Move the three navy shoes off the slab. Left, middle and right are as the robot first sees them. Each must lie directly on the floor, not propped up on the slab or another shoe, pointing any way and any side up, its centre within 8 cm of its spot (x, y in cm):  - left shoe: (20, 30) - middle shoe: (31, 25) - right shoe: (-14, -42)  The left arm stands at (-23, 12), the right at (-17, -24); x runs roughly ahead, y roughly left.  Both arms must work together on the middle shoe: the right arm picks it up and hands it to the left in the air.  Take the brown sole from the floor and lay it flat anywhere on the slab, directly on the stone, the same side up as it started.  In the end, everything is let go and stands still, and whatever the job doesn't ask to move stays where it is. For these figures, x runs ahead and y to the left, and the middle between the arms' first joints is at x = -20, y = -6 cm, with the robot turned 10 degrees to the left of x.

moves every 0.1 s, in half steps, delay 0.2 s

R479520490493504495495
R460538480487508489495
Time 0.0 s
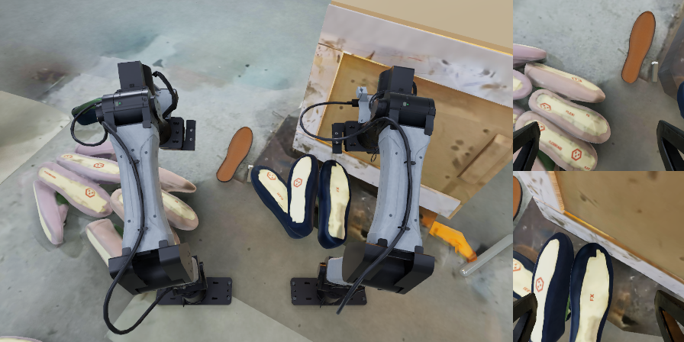C555 R562636365500589546600501500098 L451634367500587550600501498099

R447548471485514485500
R472528476495518486500
R476526476495524484494
R470532475494526482494
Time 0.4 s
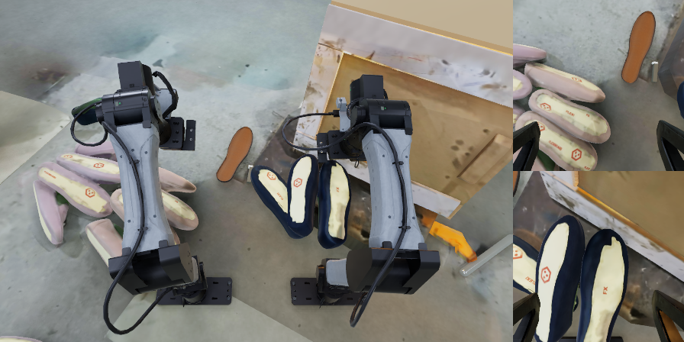C555 R553645362503593537600496502094 L451634367500587550600501498099

R457542472490526481500
R478530476493526485500
R480530480495526484500
R470540479492526483500
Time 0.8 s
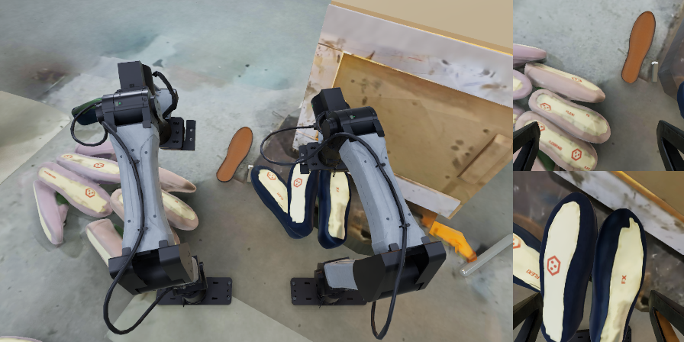C555 R545651357513594530599488497089 L451634367500587550600501498099

R459548474488524481500
R472536482493524485500
R479528488497524486500
R483524487497520488500
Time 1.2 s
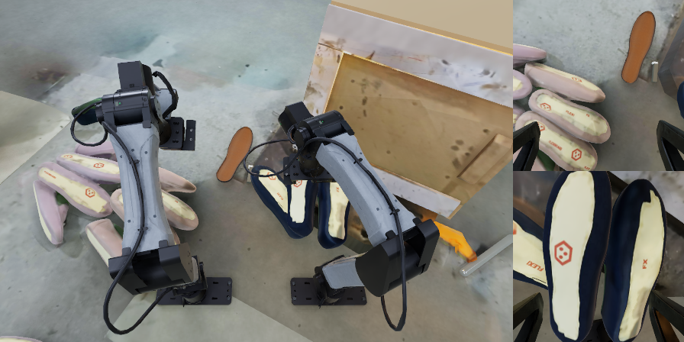C555 R538659353522595522598479492089 L451634367500587550600501498099

R481524488497516488500
R485520489497514488500
R489516491499512490500
R491512493499512492500
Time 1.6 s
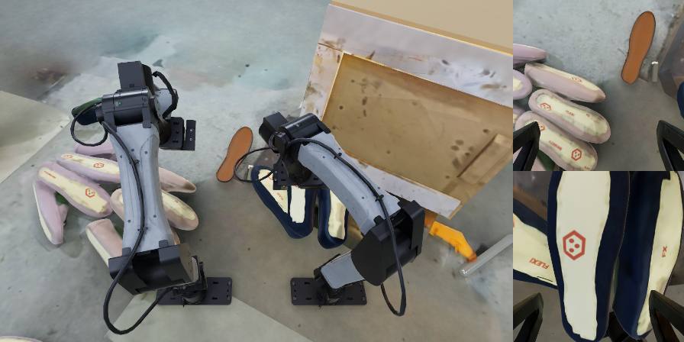C555 R533663351528595516596474487089 L451634367500587550600501498099

R493510495499510492500
R493510495499508492500
R493508495499506492500
R493508495499506492500
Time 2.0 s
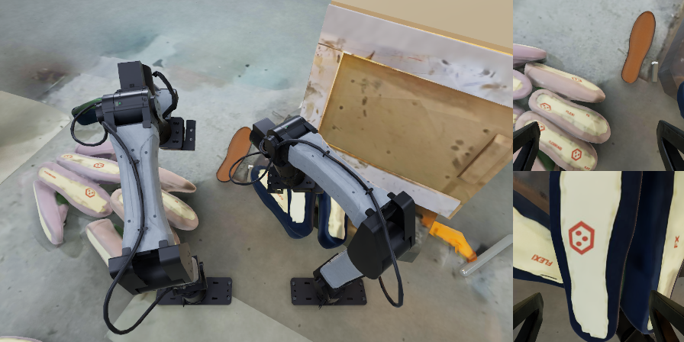C555 R531665350530594513595472484089 L451634367500587550600501498099

R498506496501506492500
R500502498501504494500
R504500500501502494500
R506500499501502494500
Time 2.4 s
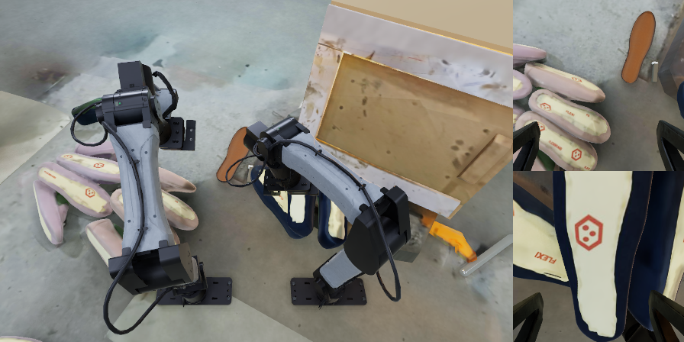C555 R530666349532594512594471483089 L451634367500587550600501498099

R506500499501502494500
R504498500501502494500
R504498502
R504498502
R504498502
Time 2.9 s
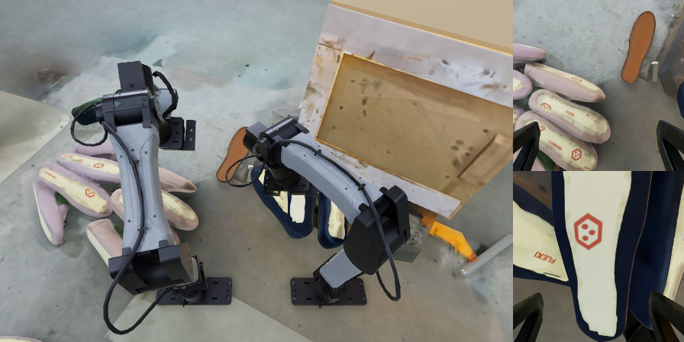C555 R530667349532594511594470482088 L451634367500587550600501498099

R504496502
R504496502
R504496502
R504496502
R504496502
R502498502
R502498504
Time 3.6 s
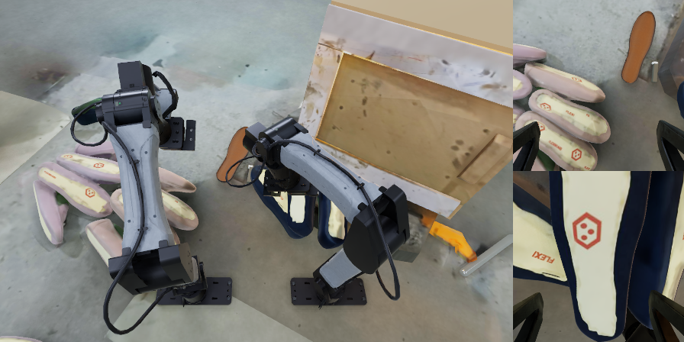C555 R530667349533594511593469482088 L451634367500587550600501498099

hold
hold
R508522503
R516546505
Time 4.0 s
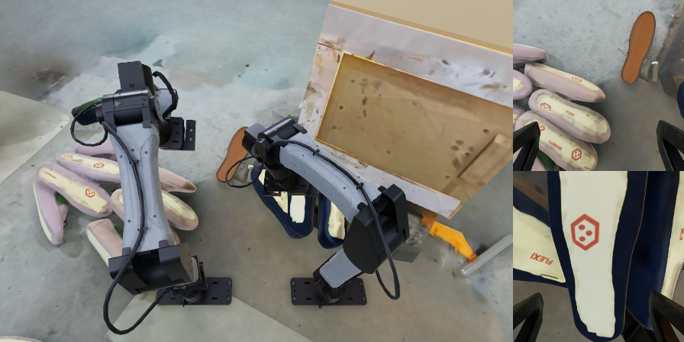C555 R530666349534593512593468482088 L451634367500587550600501498099

R525562506
R529558505
R527544506
R522534504
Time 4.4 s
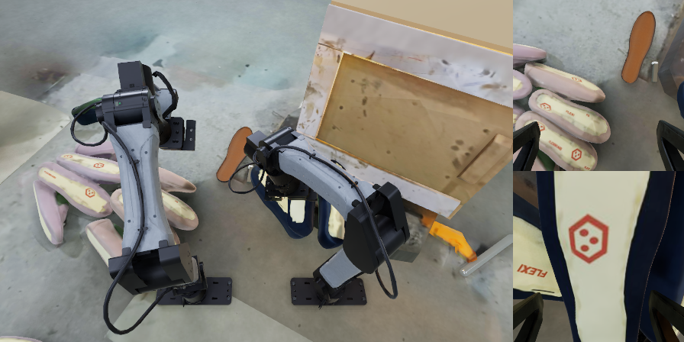C555 R532677350535593511592467481088 L451634367500587550600501498099

R514516503
R510504501
R508502501502498502460
R508502501502498502460
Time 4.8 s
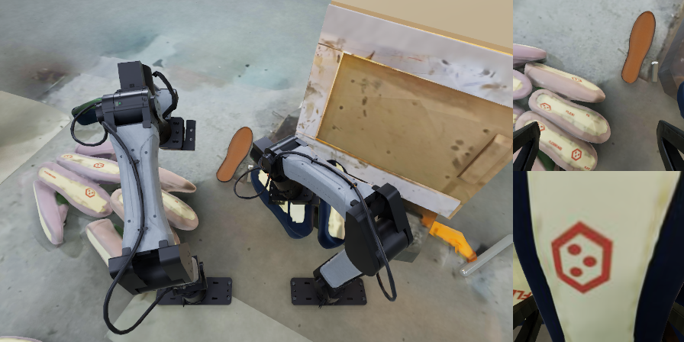C555 R534680350535593511593467482088 L451634367500587550600501498099

R500502502502498504460
R498502500501498506460
R498502500500498504460
R498472502 L512506495508502499500
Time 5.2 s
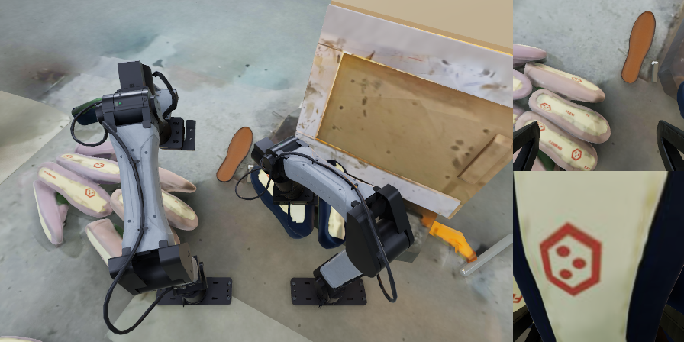C555 R535680350536592512592466482075 L451634367500587550600501498099

R496442502 L525510488518506498500
R495438507503498508490 L525506484518504496500
R480424528515500513490 L534498479522506496500
R470414541522500516490 L541500484526508494500
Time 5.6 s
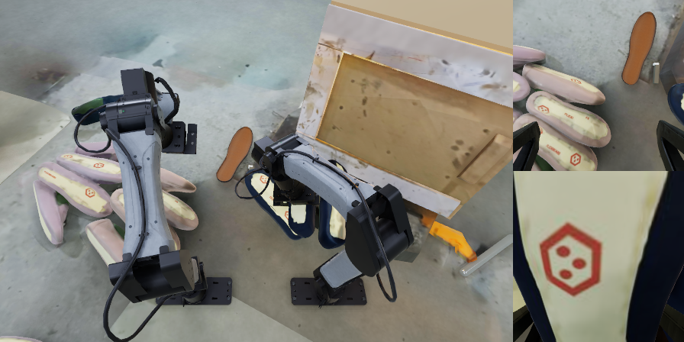C555 R536677348536593507592465484075 L452637365500584554600502498099

R471420539519500514490 L539504486520508494500
R462428546522500518490 L539504484517508492500
R452432548522502522490 L539504488517508492500
R441426556526502526490 L541508486519508492500
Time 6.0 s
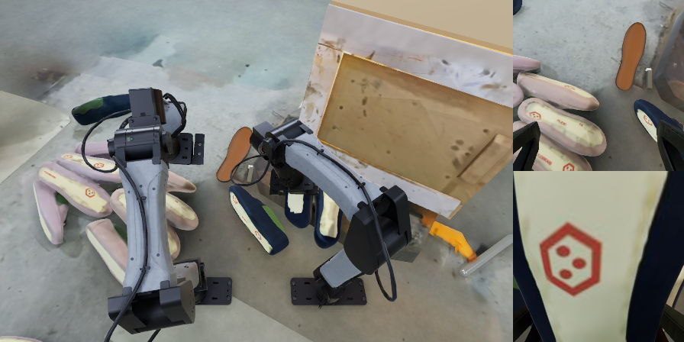C555 R531668352531594512594472482075 L457638364502578563600502495099

R437426560527502530490 L543504484520508494500
R435430564527500532490 L543506484520506494500
R436434566527500532490 L539506484520504494500
R451446553524500526490 L523504488514500495500
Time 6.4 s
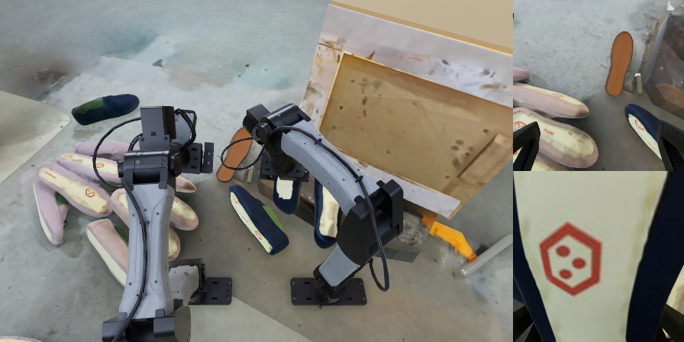C555 R523661360520596519597484480075 L464640362508570570599500488099

R453448556523500528490 L521504490512498497500
R450448565523500530490 L527504492516500497500
R441442582527500536490 L533510489516502497500
R456446566523500530490 L519506490512498497500
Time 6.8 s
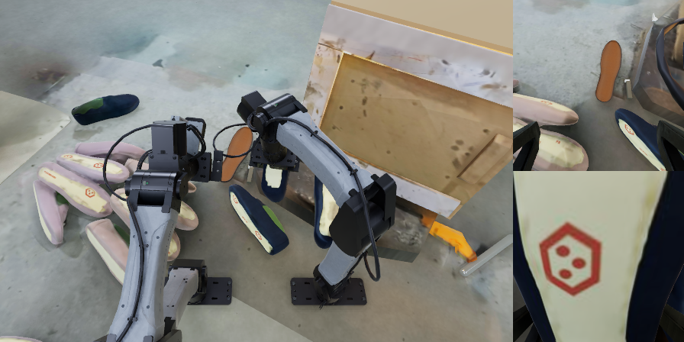C555 R514659368509596525598496480075 L470641360512564576599499485099

R462444566523498530490 L519504490514496497500
R456442572525498534490 L525504490516498499500
R446436587527496538490 L529506487518498496500
R456440566523494530490 L517502492514494497500
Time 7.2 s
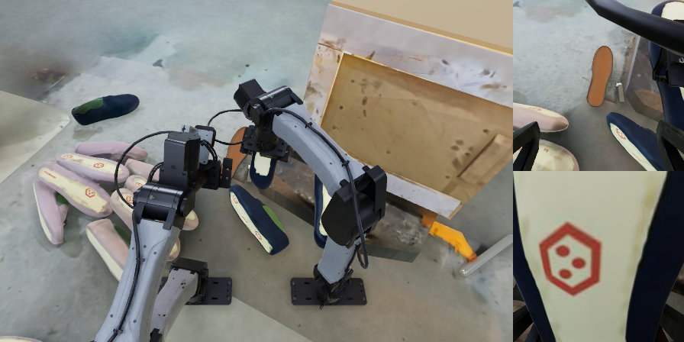C555 R507658378498595531597509478075 L475643358515559579598499481099

R479462530512494517490 L525506490518494496500
R498482500501496508490 L539510488524496496500
R502476498503496506490 L545514484524496496500
R500472504507496507490 L533512487522492496500
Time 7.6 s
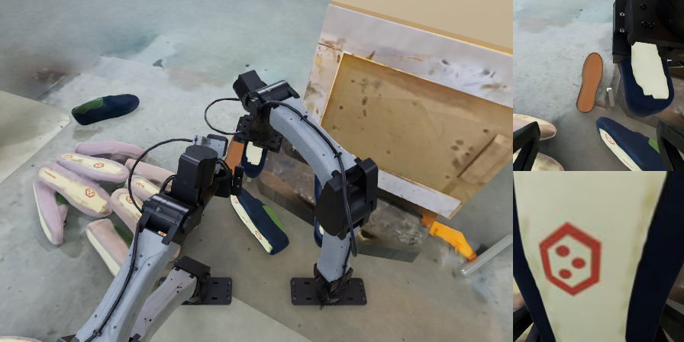C555 R504658383491595531596516478075 L484645356521551584597500476099

R497468510509498509490 L521506492520488496500
R497468510511498509490 L514502495518486496500
R497468512511498509490 L510500497516488497500
R499468510511498507490 L506498499514490497500
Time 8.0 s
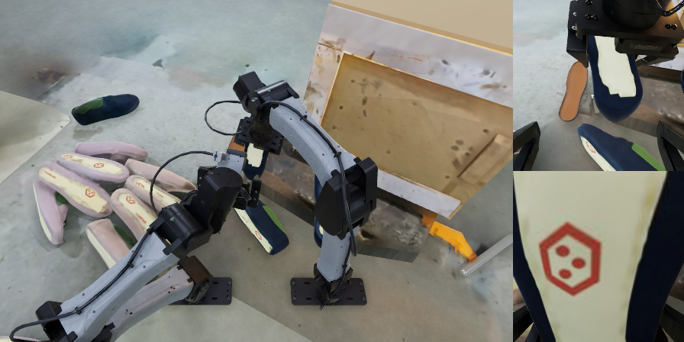C555 R504659382492595529596515478075 L492649353523543587596502473099

R497468512511498507490 L504498500512490497500
R497468512511498509490 L504500500510492497500
R497466512511498509490 L506500499508494497500
R499466510511498509490 L508502499508496497500
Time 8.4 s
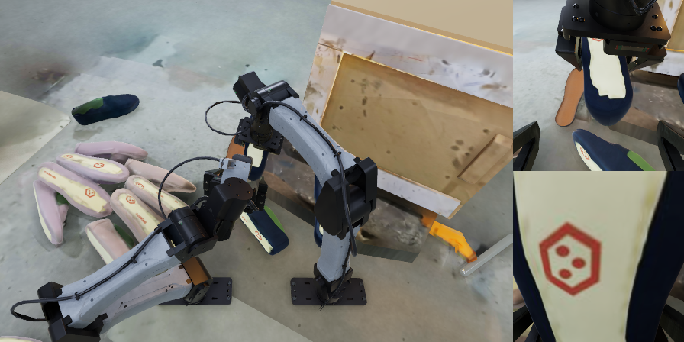C555 R504659382492595529597515478075 L495649352522537590597502475099

R499466510511498509490 L512502499506496497500
R499466510511498509490 L506504499
R497466510511498509490
R497466510511498509490
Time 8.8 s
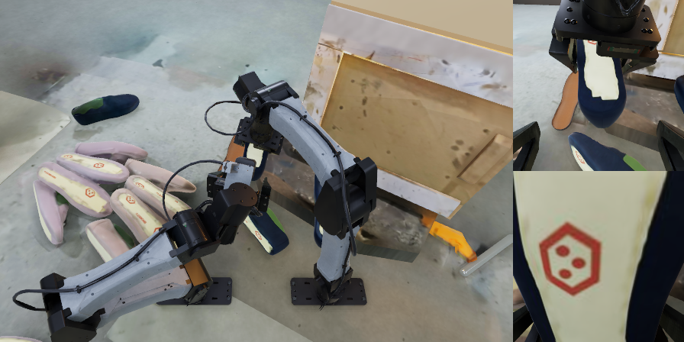C555 R504659382492595529596515478075 L497650352522535591597502475099

R497466510511498507490
R497466510511496507490
R497466510511496507490
R497466510511498507490
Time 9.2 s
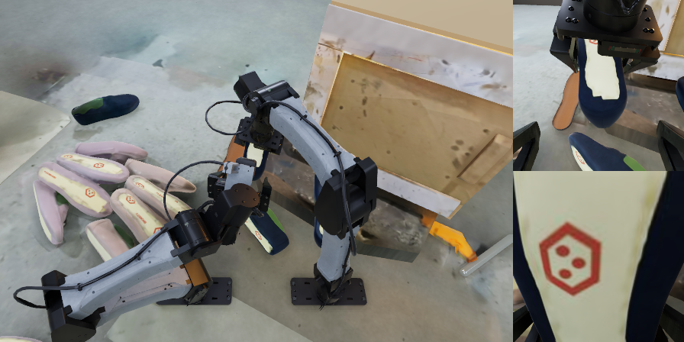C555 R504659382492595529596515478075 L496650352521534591597502477099

R497466510511498507490
R497466510511498507490
R497466510511498507490
R497466510511498507490
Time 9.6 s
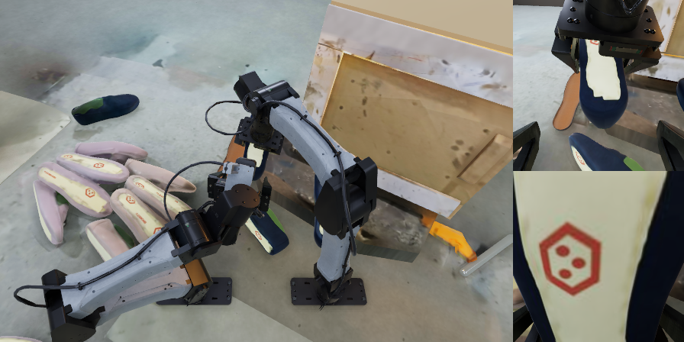C555 R504659382492595529597515479075 L496650352521534592597501477099

R497466510511498507490
R497466510511498507490
R495468509511498507490
R497474506509498507490
R496476502509500505490
R498478502507500505490
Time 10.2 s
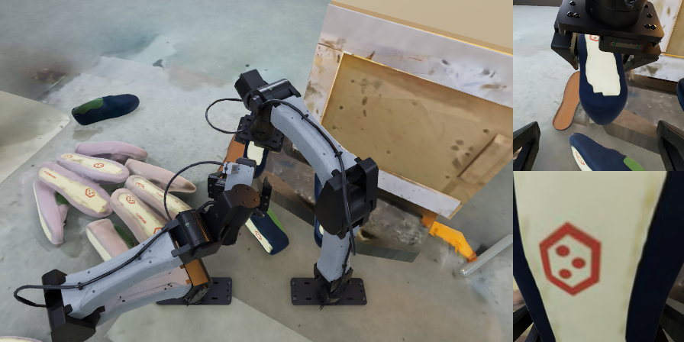C555 R504658383490595530596516479075 L496650352521534592597501477099

R498478500506500503490
R498478500506500503490
R498478500507500505490
R498478500507500505490
R498478500506500503490
R498478500506500503490
R498478500506500503490
R498478500506500503490
R498478502506500503490 L508510525
R498478500506500503490 L517520553502500502500
R500482500506500503490 L515528551499502508500
R500486498 L514536547495506512500
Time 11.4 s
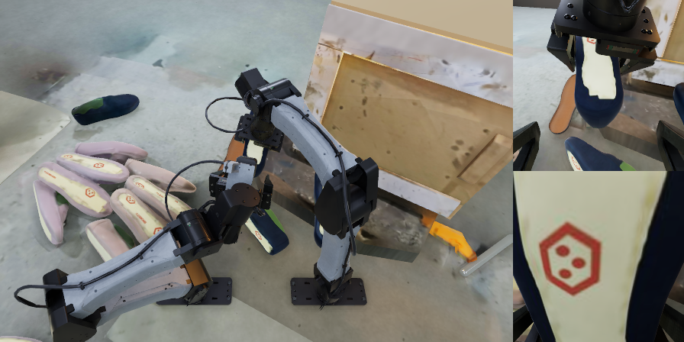C555 R504657384489594531596517480075 L498649356520531593598497479099

R500486498 L516526545499506508500
R502486498 L514524545499506506500
R502488498 L511524533497506508500
R502488498 L506516528497506506500
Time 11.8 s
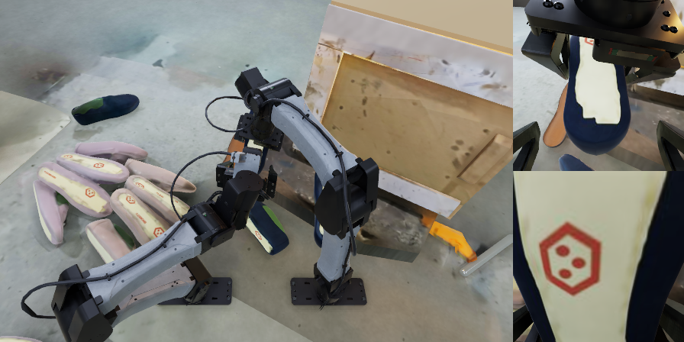C555 R504657384489594532596518480075 L501654365519532593598500480099

R502488496 L504510524498504504500
R502488496 L502506522
R502488496 L502504520
R502490498 L500504520
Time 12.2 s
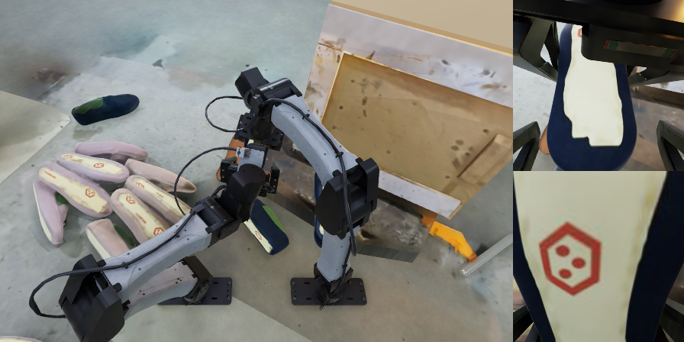C555 R504657384489594532596518480075 L502657369519534592598502479099

R502490498 L500502520
R502490496 L500500520
R502490496 L499500514
R502490498 L497496510
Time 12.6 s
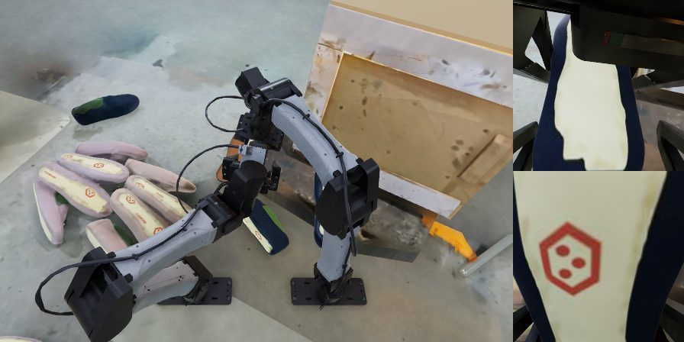C555 R504657384489594532596518480075 L503659372519535592598502479099

R502490498 L497492506
R502490496 L495492507
R502490498 L495492507
R502490498 L495492507
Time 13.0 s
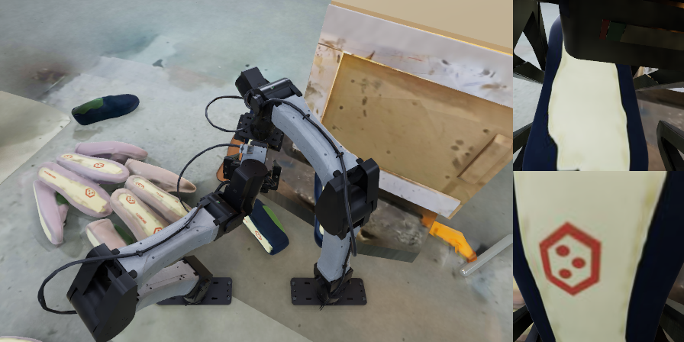C555 R504657384489594532596518480075 L503659372520535592598502478099

R502490498 L495492507
R502490498 L494492505
R502490496 L496492504
R502492496 L500492502
R500494498 L498492502
R500496498 L498492502
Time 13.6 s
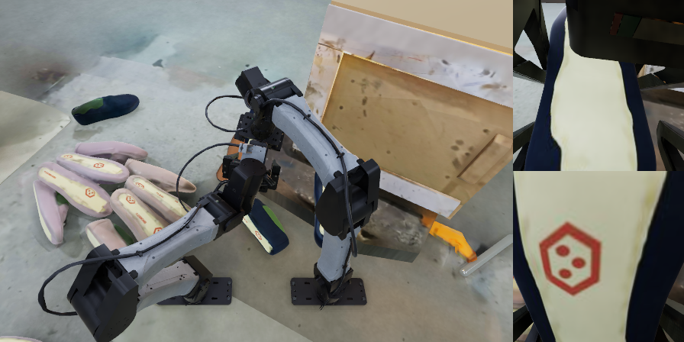C555 R504656384489594533596519480075 L503659373519535592598503478099

R500496498 L498492502
L498492502
L498492502
L500492502
L500492500
L500492500
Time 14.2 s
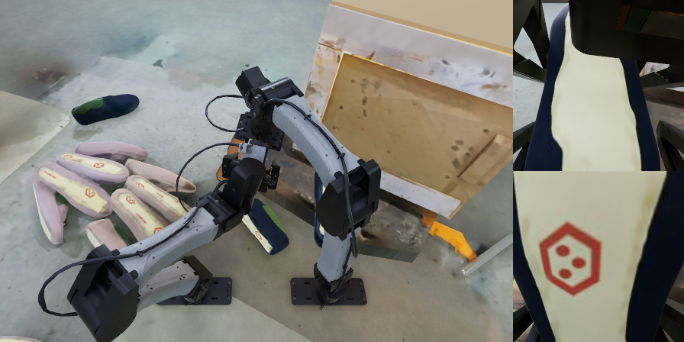C555 R504656384488594533596519480075 L503659373520535592597503478099

L500492500
L500492500
L500492500
R502504500 L500492500
R502504500 L500492500
R502504498 L500492500
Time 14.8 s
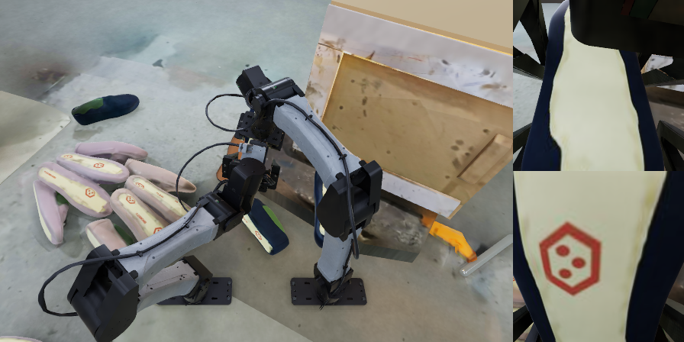C555 R504655384488593534596520480075 L503659373520535592597503478099

R502506498 L500482500
R502506498 L500472500
R502506498 L502468502502500500494
R502506498 L502472502504500498494
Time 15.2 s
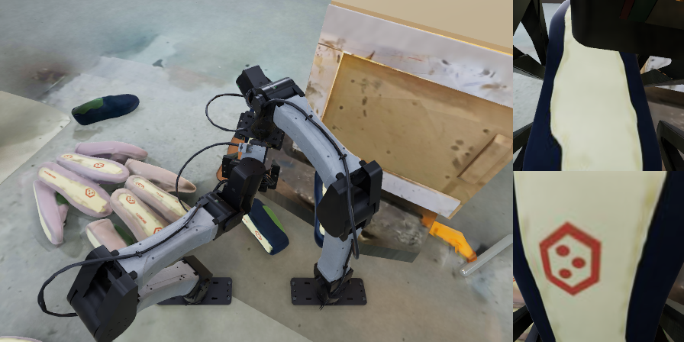C555 R504655384488593534596520480075 L502658373519535591597503478099

R502506498 L500484500502500500493
R502506498 L500492500
R502506498 L500494500
R502506498 L502492500
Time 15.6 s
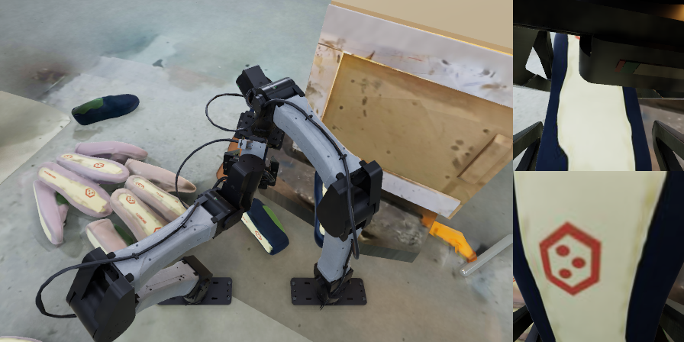C555 R504655384488593534596520480075 L503656373520534592597503478089

R502506498 L500494500
R502506498 L502494500
R502506498 L502500500
R502506498 L502506500
R502504498 L502510500
L502512500500500500460
L500516498498500502460
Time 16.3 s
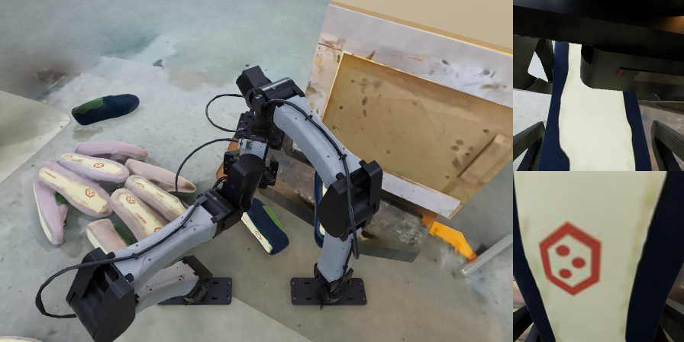C555 R504655383488593534596519480075 L503655373520533592597503478089

L502518498496502502460
L502518496496502502460
L502518496496502502460
L502518498
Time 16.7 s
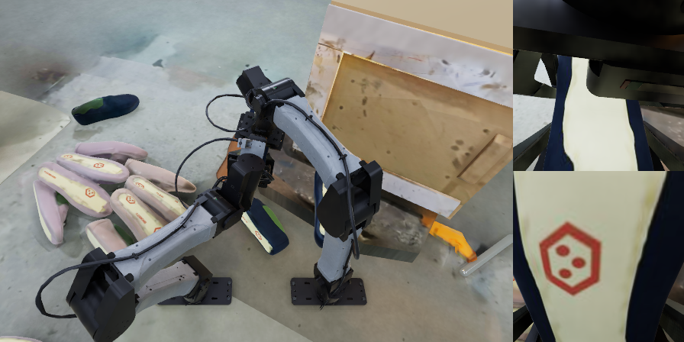C555 R504655383488593534596519480075 L502654373519532593598503479068

L502518498
L502518496
L502518496
L502518496
L502518498
L502518498
L502518496
L502518496
L502518498
L502518498
L502518496
L502518498
L502522498496502502514
L502524498496502502512
L502524496496502502510
L500522498
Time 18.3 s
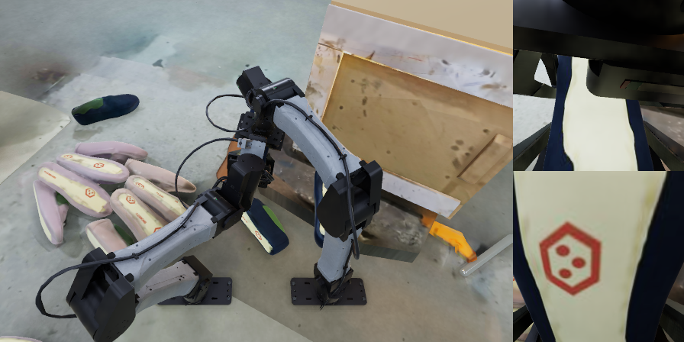C555 R504655383488593534596519480075 L503655373520533592598502478079

L498518498
L498518498
L498518498
L498516498
L498516498
L498516498
L498516498
L498516498
L498516498
L498512500
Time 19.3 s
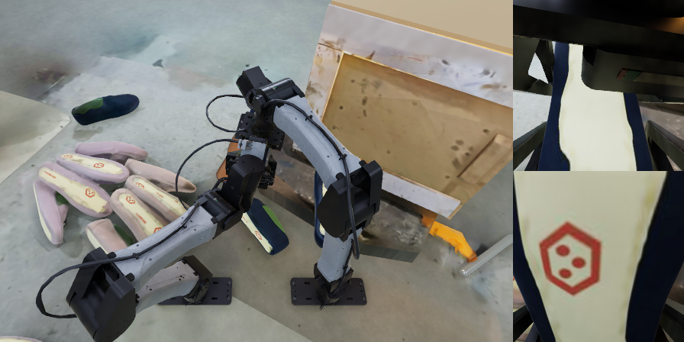C555 R504655383488593534596519480075 L503656373521533592597502477079

L500508500
L500506500
L500504500
L500504500
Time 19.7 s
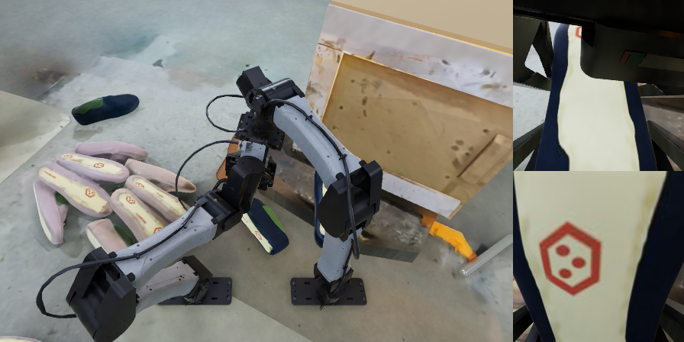C555 R504655383488593534596519480075 L503657373520534592597503477079

hold
L500504500
L500504500
L500504500
L500504500
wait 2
L500502500500500500460
L500502500500500500460
L502502500500500500460
L502502500500500500460
L502502500500500500460
